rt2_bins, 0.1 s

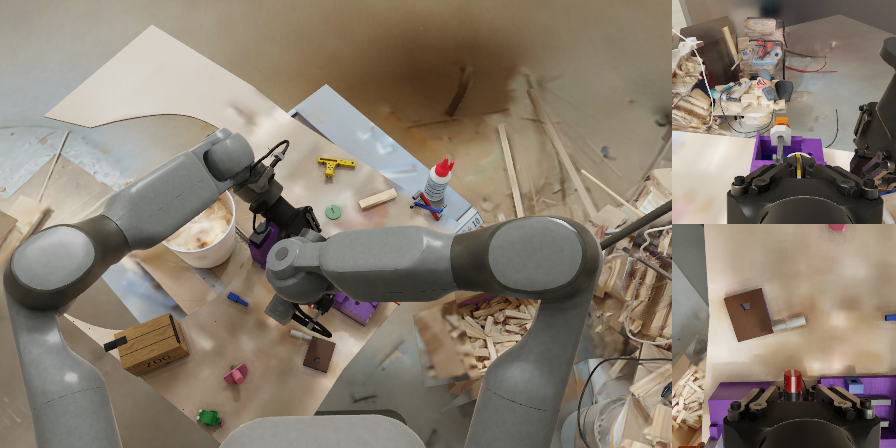R 406 -18 66, 13 -6 -99, 55 84 2, 20. L 474 -55 134, -43 -67 -60, -84 54 0, 7. Camera 70 -43 1113, 44 -2 -90, -3 -100 1

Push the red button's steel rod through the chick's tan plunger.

0 129 127 128 128 128 128 255 128 128 128 128 128 128 239
